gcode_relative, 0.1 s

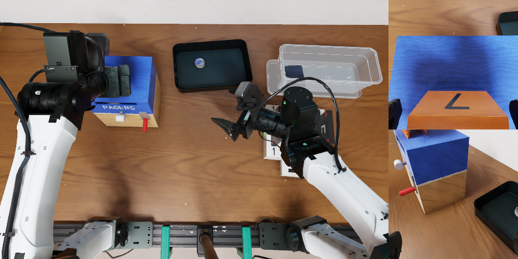R 324 -43 205, 47 83 -31, 87 -50 0, 91. L 377 246 260, 64 -1 -77, -2 -100 0, 90. Camera 62 33 786, 32 0 -95, 1 -100 0

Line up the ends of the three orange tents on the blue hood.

T2 G91 G1 X-0.2 Y-0.1 Z1.6 A0.0 B-0.6 C0.0 S91.0
